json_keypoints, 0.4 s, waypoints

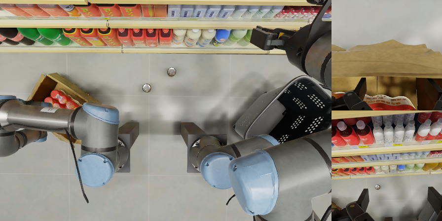R 375 -259 30, 47 -1 -88, -1 -100 0, 88. L 93 802 -939, -29 18 -94, 54 84 0, 88. Camera 231 -10 503, -6 -2 -100, 1 -100 2
{"right": {"points": [319.0, -257.9, 136.4, 375.9, -204.7, 30.5, 374.4, -312.3, 30.3]}, "left": {"points": [127.1, 780.3, -826.3, 121.5, 847.1, -939.5, 64.0, 756.3, -939.1]}}

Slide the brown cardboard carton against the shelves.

{"left": {"points": [124.0, 785.2, -818.5, 116.9, 852.5, -931.2, 61.9, 760.2, -931.6]}}
